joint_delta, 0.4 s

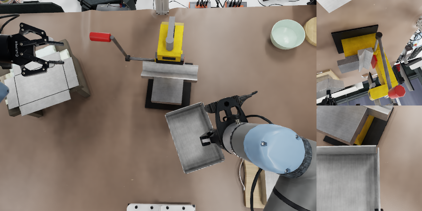R joints 30 -67 125 -98 102 53, 381 -177 200, 18 10 -98, 30 -95 -4, 3. L joints -66 -118 -102 7 -217 -14, 593 270 338, 11 -89 -44, 96 -2 29, 49. Camera 318 -35 833, 23 5 -97, 0 -100 -5

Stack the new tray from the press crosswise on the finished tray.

R557211580734619086497 L637801365315129147501
